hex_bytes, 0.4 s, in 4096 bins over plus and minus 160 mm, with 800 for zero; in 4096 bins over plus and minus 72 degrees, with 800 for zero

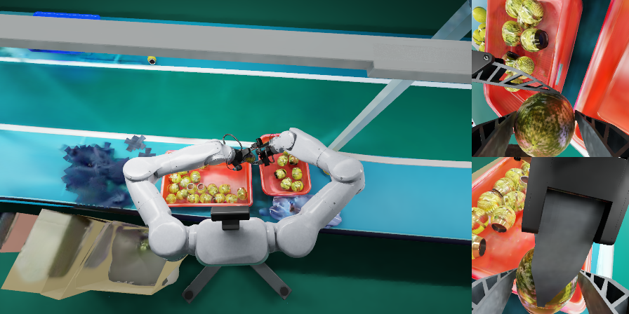R 63 1150 410, -71 70 -8, -29 -19 94, 55. L 58 1149 410, 65 75 16, -71 67 -22, 56. Camera 1310, -1 94 34, 100 1 0

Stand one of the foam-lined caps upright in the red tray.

72E7FE70F8027F97FD3067EF8727A37F77FC809B3C
